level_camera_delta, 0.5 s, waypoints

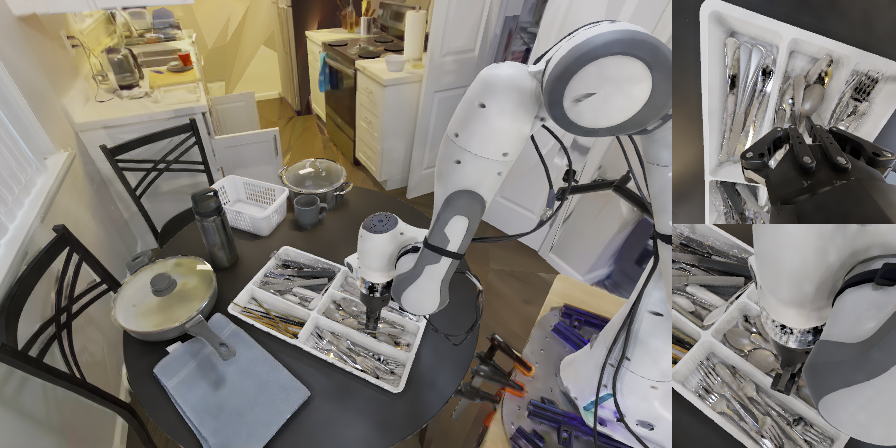R 79 753 491, 1 100 -2, -22 -1 -98, 22. Camera 793, -2 64 77, 100 2 0

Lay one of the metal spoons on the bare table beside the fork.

R491510505501500501499
